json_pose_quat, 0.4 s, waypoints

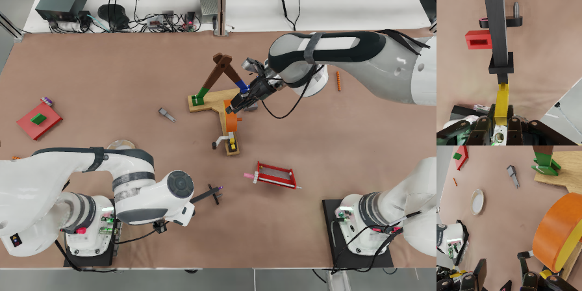R 350 -27 230, -22 68 -70, 45 -56 -70, 42. L -26 265 126, -18 44 -88, -91 -41 -2, 14. Camera -53 19 934, 35 1 -94, 0 -100 -1
{"right": {"position": [0.350, -0.027, 0.230], "rotation": [0.389, -0.884, -0.259, 0.013], "gripper": 0.042}, "left": {"position": [-0.026, 0.265, 0.126], "rotation": [0.140, -0.815, 0.526, 0.200], "gripper": 0.014}}

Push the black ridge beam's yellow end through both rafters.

{"right": {"position": [0.260, 0.023, 0.201], "rotation": [0.391, -0.788, -0.469, -0.078]}, "left": {"gripper": 0.000}}
